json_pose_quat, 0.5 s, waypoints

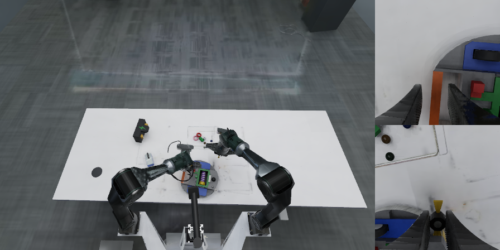R 311 -137 111, 12 3 -99, -23 -97 -6, 15. L 251 47 89, 24 3 -97, -9 -99 -5, 26. Camera -110 8 1059, 53 2 -85, 1 -100 -2
{"right": {"position": [0.311, -0.137, 0.111], "rotation": [0.024, -0.991, 0.117, -0.057], "gripper": 0.015}, "left": {"position": [0.251, 0.047, 0.089], "rotation": [0.021, -0.991, 0.046, -0.122], "gripper": 0.026}}

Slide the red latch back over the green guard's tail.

{"right": {"position": [0.231, -0.106, 0.118], "rotation": [0.025, -0.992, 0.111, -0.052], "gripper": 0.000}, "left": {"position": [0.242, 0.087, 0.093], "rotation": [0.006, -0.972, 0.046, -0.231]}}
